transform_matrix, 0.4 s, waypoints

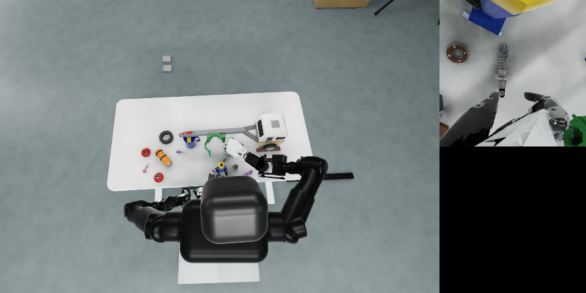R 397 -41 80, 22 17 -96, 49 83 26, 33, tips -17 116 200, -17 167 214, -29 117 165, -49 121 160, -70 124 156. L 292 3 77, 94 -24 -23, -25 -97 -3, 32, tips 19 104 206, 21 166 209, 30 114 158, 51 119 153, 72 125 149. Camera 2 26 1207, 35 -1 -94, 0 -100 1
right matrix: -0.843 0.490 0.224 0.397 0.528 0.832 0.171 -0.041 -0.103 0.262 -0.960 0.080; gripper: 0.033; thumb: -0.017 0.116 0.200; index: -0.017 0.167 0.214; middle: -0.029 0.117 0.165; ring: -0.049 0.121 0.160; little: -0.070 0.124 0.156
left matrix: 0.217 -0.254 0.942 0.292 -0.086 -0.967 -0.241 0.003 0.972 -0.028 -0.232 0.077; gripper: 0.032; thumb: 0.019 0.104 0.206; index: 0.021 0.166 0.209; middle: 0.030 0.114 0.158; ring: 0.051 0.119 0.153; little: 0.072 0.125 0.149

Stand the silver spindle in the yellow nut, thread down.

right matrix: -0.792 0.529 0.305 0.408 0.593 0.785 0.179 -0.051 -0.145 0.322 -0.936 0.063; gripper: 0.030
left matrix: 0.219 -0.255 0.942 0.292 -0.085 -0.966 -0.242 0.003 0.972 -0.027 -0.234 0.077; gripper: 0.000; thumb: 0.019 0.103 0.206; middle: 0.030 0.114 0.157
